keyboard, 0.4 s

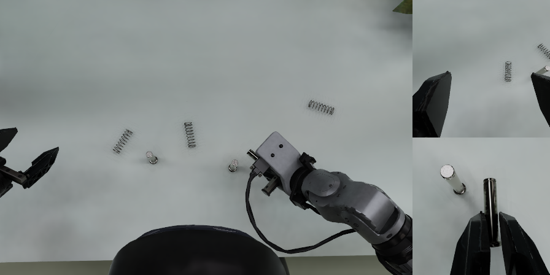R 108 667 117, -43 81 40, 68 0 73, 12. L -267 545 129, 38 58 72, 91 -10 -40, 74. Camera 718, 0 97 24, 100 0 0

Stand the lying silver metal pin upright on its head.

R> a1 r24 i1 j1 x12 L> d12 r1 w1 i1 e3 l3 x2
